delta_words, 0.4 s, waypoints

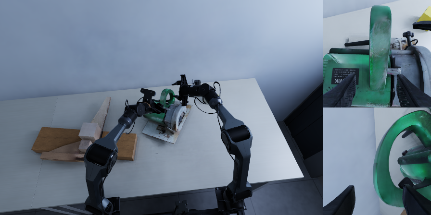R 60 837 668, -63 59 50, 5 68 -74, 57. L -37 867 589, 43 68 59, 89 -20 -42, 51. Camera 1053, -1 83 55, 100 2 0

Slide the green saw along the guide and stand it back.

R left 38 down 43 away 33 tipaway 0 close 1 L right 29 down 30 away 39 tipaway 1 close 1
